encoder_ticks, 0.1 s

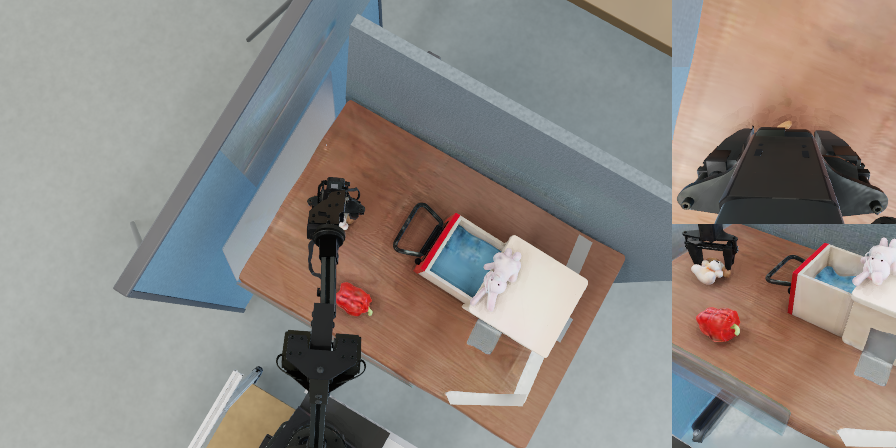R joints 31 38 -10 -2 59 6, 359 214 26, 1 -1 -100, 44 -90 1, 51. Camera 228 127 1125, 10 7 -99, 58 -81 0
2405,2484,1929,2026,2721,2116,51

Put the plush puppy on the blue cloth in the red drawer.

2398,2489,1938,2030,2710,2115,10
